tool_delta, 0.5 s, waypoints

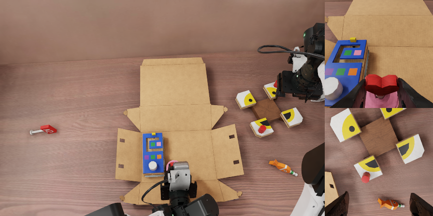R 367 685 423, 3 99 16, 99 -1 -14, 59. L 29 808 242, -7 36 93, 100 1 7, 33. Camera 898, -1 87 49, 100 1 0

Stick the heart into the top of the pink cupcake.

R500500500500500500501 L488498504502499505467
